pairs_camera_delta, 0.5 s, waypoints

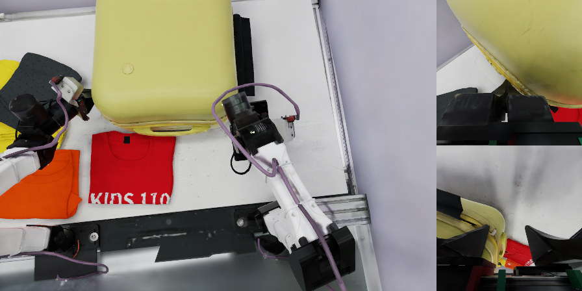R 58 -43 799, 14 -15 98, 14 98 13, 88. L -348 -156 816, 59 -70 41, 77 63 -4, 0. Camera 885, 0 -20 -98

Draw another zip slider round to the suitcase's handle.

R: position x=-43 y=+5 z=+4 rotation rx=-1.0 ry=-3.9 rz=-6.5 | L: position x=+20 y=+14 z=-1 rotation rx=-1.0 ry=+1.3 rz=+3.1
